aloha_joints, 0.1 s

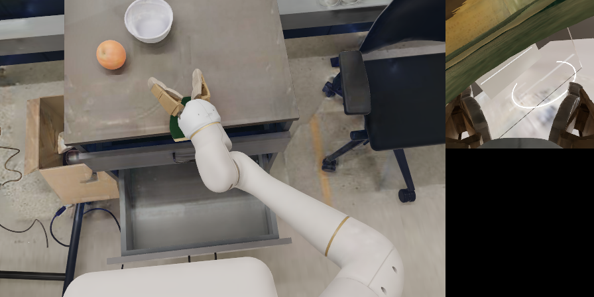R joints -39 26 78 106 -161 34 -13, 604 12 96, 91 41 5, -38 78 50, 113. Camera 157 -63 929, 30 -3 -95, -9 -100 0
[-0.673, 0.461, 1.368, 1.848, -2.803, 0.599, -0.234, 0.64]

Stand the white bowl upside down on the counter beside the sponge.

[-0.629, 0.509, 1.330, 1.773, -2.829, 0.531, -0.325, 0.72]
